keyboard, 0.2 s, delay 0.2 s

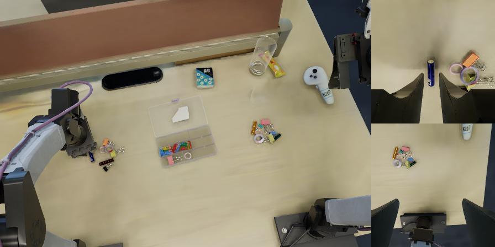R 355 551 328, -6 90 44, 99 0 13, 87. L -287 840 261, -9 97 23, 93 -1 38, 21. Camera 868, 0 92 38, 100 0 0

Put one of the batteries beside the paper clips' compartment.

L> f1 x1
